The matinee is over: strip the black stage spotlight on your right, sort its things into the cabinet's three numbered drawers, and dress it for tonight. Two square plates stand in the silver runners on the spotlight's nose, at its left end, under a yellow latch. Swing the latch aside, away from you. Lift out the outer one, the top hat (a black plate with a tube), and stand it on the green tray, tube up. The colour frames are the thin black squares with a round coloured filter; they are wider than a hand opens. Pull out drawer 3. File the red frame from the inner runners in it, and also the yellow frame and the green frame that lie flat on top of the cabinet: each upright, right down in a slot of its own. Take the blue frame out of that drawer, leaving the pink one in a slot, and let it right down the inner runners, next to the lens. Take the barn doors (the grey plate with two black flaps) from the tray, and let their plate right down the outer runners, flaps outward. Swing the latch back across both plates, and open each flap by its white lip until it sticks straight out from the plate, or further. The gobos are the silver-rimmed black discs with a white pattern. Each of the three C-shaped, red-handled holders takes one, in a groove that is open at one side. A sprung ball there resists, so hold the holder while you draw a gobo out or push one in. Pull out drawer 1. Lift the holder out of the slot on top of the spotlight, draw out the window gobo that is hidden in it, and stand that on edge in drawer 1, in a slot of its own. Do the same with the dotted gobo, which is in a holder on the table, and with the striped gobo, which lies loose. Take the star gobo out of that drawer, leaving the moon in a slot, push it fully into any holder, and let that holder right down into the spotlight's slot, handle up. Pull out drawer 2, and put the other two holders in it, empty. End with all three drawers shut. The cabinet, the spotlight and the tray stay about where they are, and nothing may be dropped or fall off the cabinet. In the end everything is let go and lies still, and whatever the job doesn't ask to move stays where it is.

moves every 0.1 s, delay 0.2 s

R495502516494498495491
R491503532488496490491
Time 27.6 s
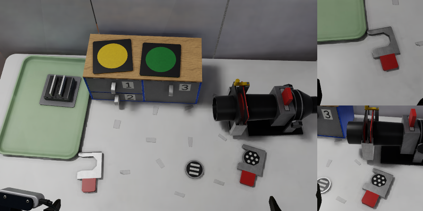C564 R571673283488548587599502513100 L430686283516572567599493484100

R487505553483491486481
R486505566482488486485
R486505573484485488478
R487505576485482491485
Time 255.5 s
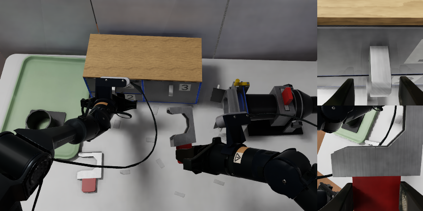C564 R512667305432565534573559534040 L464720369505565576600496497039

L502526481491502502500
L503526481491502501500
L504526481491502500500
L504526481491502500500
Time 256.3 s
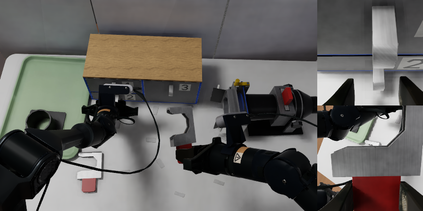C564 R512667305432565534573559534040 L463726365502569572600500497039

hold
hold
hold
L499504505
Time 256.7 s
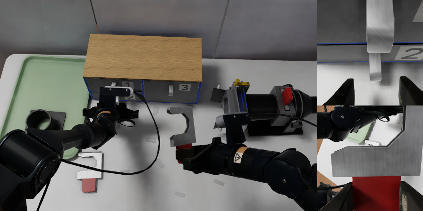C564 R512667305432565534573559534040 L464727364503571571600499497039

L499508509
L500512514
L501512519502500500500
L501508519
L501505516
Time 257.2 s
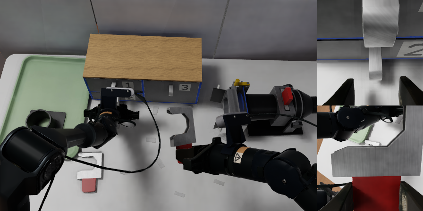C564 R512667305432565534573559534040 L464731366502572570600500497039

L500500512
L499497509
L499495508
L499495507
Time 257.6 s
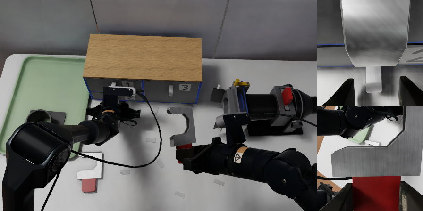C564 R512667305432565534573559534040 L464734368502572570600500496039

L499495507
L499495507
L499496506502499500460
L499497504501500500460
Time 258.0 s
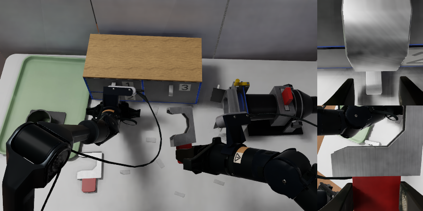C564 R512667305432565534573559534040 L464734369503571570600500496039

L499498502501500500475
L500499501500500500489
L501499501500500500489
L501499501500501500489
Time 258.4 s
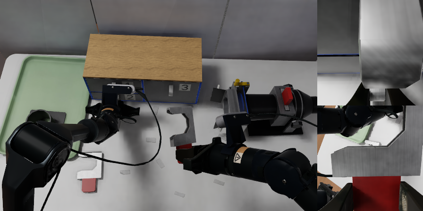C564 R512667305432565534573559534040 L464733370502571571600500497012

L501499490
L501500480
L500501467
L499501457
L499501453
L499501452
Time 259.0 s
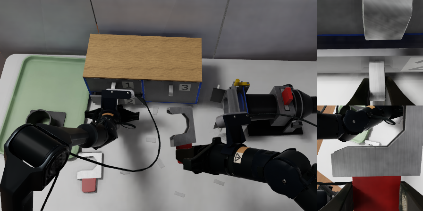C564 R512667305432565534573559534040 L464733362502571571600500497012

L499502452
L498502452
L498502453
L498502454
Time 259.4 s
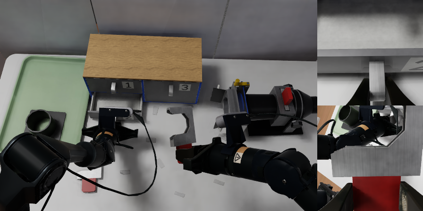C564 R512667305432565534573559534040 L463733348502570571600500497012

L498501463
L499501471
L499501482
L499501488
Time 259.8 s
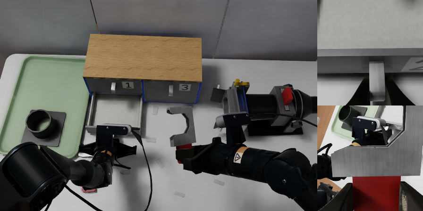C564 R512667305432565534573559534040 L463733337502570572600500497012

L499501492
L499501493
L499501493
L499501493
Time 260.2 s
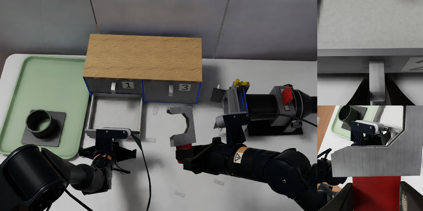C564 R512667305432565534573559534040 L462733336502570572600500497012

L499501494
L499500496
L499500497
L500500498
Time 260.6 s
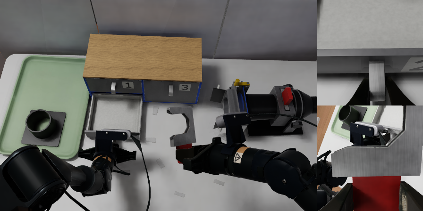C564 R512667305432565534573559534040 L462733335502570572600500497012

L500500499
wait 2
R494515512496501494490 L500500500499500500519
R487530524492502488490 L500500500499500500519
R479546537488503483490 L500500500499500500514
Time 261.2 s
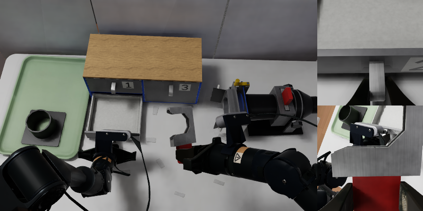C564 R511667305432565533573559533040 L462733335502570571600500497015

R475556544487504479490
R473560546488505479490
R473562547489506479490
R474563546492507480490 L500492494
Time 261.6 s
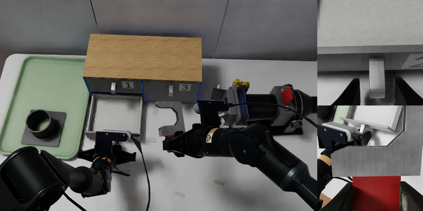C564 R504685319449583525586546522040 L462733334502571571600501496029

R474563546493507480490 L499485486
R476563546495510481490 L499481480
R479563546495512482490 L498482479
R483554539497514486490 L496491480496502497500
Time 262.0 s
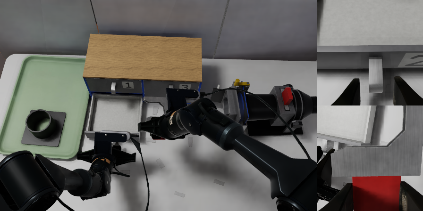C564 R496707334471594519596527511040 L462729331502570571600499497029

R487544531498514488490 L494499481492504493500
R478526518500509493490 L491508476485505488508
R467511509501505496490 L488511472479506484508
R456503503 L487511468476506486511
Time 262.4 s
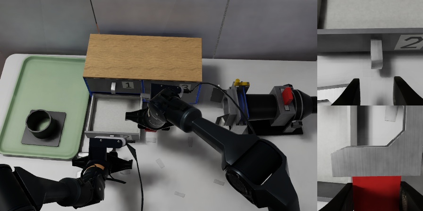C564 R490724345487597518599514496040 L461727324509575566600493494032

R450500500 L486510465474505490507
R460501499 L484509465475502498509
R472501498 L481508465475500505506
R488502499 L482508468479498509510
